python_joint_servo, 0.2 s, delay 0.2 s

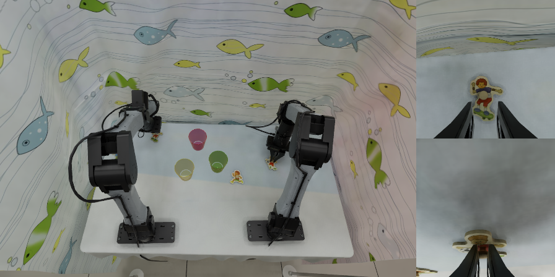R joints -10 123 82 -73 -4 8, 287 -272 19, -39 14 -91, -34 -94 0, 11. L joints 3 105 68 -29 4 8, 421 241 72, 42 -4 -91, -10 -99 0, 26. Camera -108 27 891, 50 -2 -87, -2 -100 2
right.servo_j([-0.183, 2.148, 1.429, -1.271, -0.070, 0.144])
right.gripper.move(0.011)
left.servo_j([0.055, 1.832, 1.194, -0.506, 0.062, 0.142])
left.gripper.move(0.026)

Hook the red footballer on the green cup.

right.servo_j([-0.003, 1.671, 1.191, -1.191, -0.089, 0.211])
right.gripper.move(0.008)
left.gripper.move(0.025)
